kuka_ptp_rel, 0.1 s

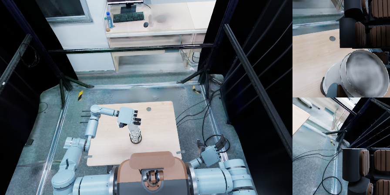R joints 89 -94 32 69 -96 -130 -39, 281 -406 307, 77 4 -63, -3 100 2, 145, tips -79 -43 124, -125 -204 91, -101 -217 86, -14 -82 62, 5 -92 53. L joints -140 -81 -72 43 -99 -95 -60, 447 116 352, 39 3 -92, 12 -99 2, 55, tips -70 72 108, -83 142 115, -58 148 113, -12 82 61, 8 92 53. Camera -102 13 1444, 57 -1 -82, -5 -100 -2

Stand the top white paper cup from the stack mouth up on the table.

L: PTP_REL {A1 -0.23, A2 0.06, A3 -0.05, A4 0.80, A5 -0.12, A6 0.01, A7 -0.97}
L: GRIP(41.2)
